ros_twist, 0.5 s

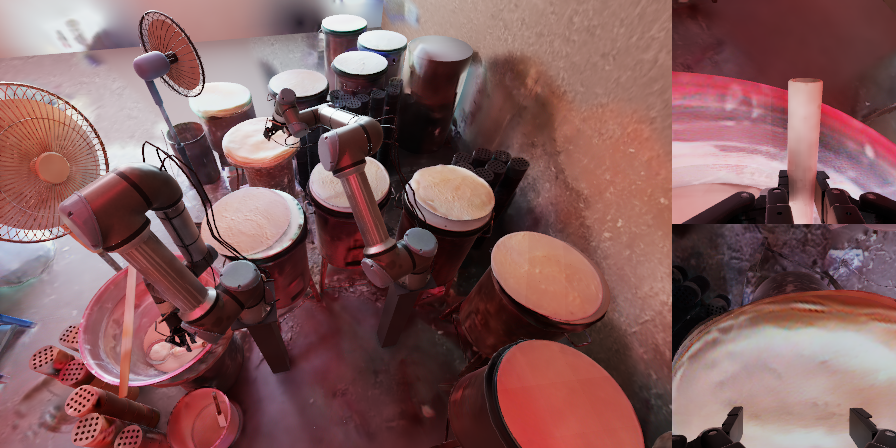R 801 124 917, 43 24 -87, -50 87 0, 87. L -62 557 650, -55 -14 -82, -72 57 39, 23. Camera -548 115 1823, 62 -14 -77, -22 -98 0

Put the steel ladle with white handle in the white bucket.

right_twist: {linear: {x: 0.000, y: 0.000, z: 0.000}, angular: {x: 0.00, y: 0.00, z: 0.00}}
right_gripper: {position: 0.087}
left_twist: {linear: {x: 0.000, y: 0.010, z: 0.046}, angular: {x: 0.00, y: 0.00, z: 0.00}}
left_gripper: {position: 0.000}
